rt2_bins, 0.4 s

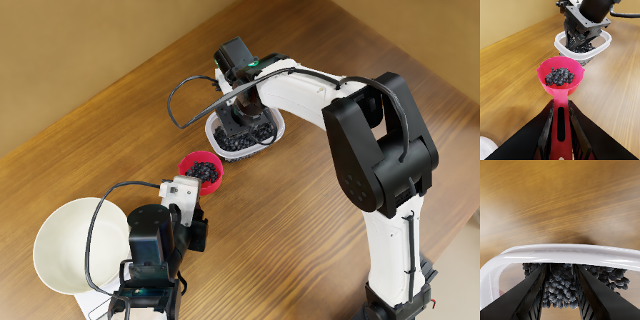R 456 -315 38, 28 4 -96, -27 -96 -12, 28. L 374 -128 84, 48 -67 -56, -81 -58 0, 19. Camera 145 -44 745, 32 -29 -90, -68 -74 0

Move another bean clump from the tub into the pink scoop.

0 132 120 129 116 127 125 177 128 128 128 128 128 128 255
